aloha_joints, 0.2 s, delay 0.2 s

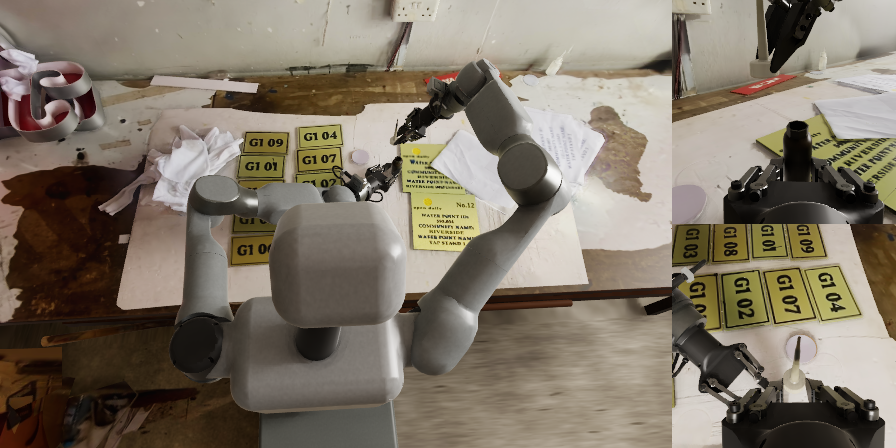R joints 65 53 -123 58 77 -1 -72, 626 -253 148, 12 51 -85, 99 -15 6, 27. L joints 157 84 -95 -81 -94 -8 -28, 602 -265 39, 66 -70 -29, -73 -69 0, 29. Camera -139 -24 1092, 46 -3 -89, -5 -100 1
[2.735, 1.458, -1.666, -1.411, -1.639, -0.134, -0.495, 0.33, 1.143, 0.926, -2.149, 1.019, 1.353, -0.020, -1.253, 0.30]

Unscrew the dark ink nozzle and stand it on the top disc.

[2.735, 1.458, -1.666, -1.411, -1.639, -0.134, -0.495, 0.17, 0.992, 1.028, -2.158, 0.915, 1.460, 0.025, -1.218, 0.10]
